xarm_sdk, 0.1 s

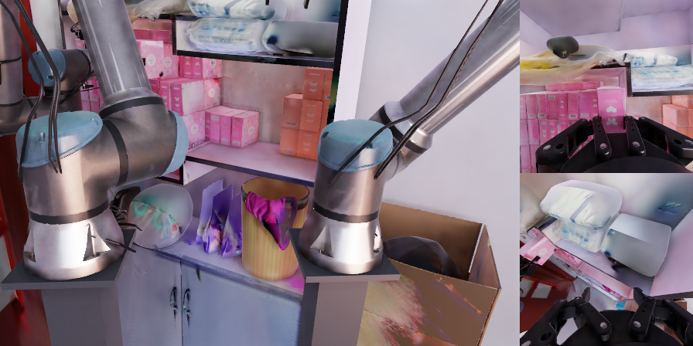R 377 -163 450, 52 1 -85, -2 -100 -3, 88. L 576 232 291, 90 -44 1, -44 -90 -3, 39. Camera -564 -3 373, 93 -12 -35, -11 -99 5
right.set_servo_cartesian([376.9, -163.3, 449.6, -178.2, -31.3, -1.9])
right.set_gripper_position(850)
left.set_servo_cartesian([576.0, 232.0, 291.3, -77.4, -88.2, -128.8])
left.set_gripper_position(376)

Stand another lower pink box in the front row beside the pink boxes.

left.set_servo_cartesian([587.9, 229.6, 289.7, -82.5, -88.6, -125.3])
left.set_gripper_position(0)
